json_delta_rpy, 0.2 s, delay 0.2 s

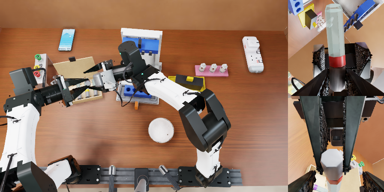R 308 179 245, -13 97 -22, 74 24 63, 50. L 286 191 258, 50 -82 -27, 71 21 67, 16. Camera -44 -21 886, 41 1 -91, 1 -100 0

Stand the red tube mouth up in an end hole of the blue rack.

{"right": {"position": {"x": -2.6, "y": -3.2, "z": -10.0}, "rotation": {"roll": -1.0, "pitch": 1.1, "yaw": 0.4}}, "left": {"position": {"x": 0.2, "y": 0.1, "z": 1.7}, "rotation": {"roll": -0.2, "pitch": -0.4, "yaw": -0.4}, "grip": 0.00}}
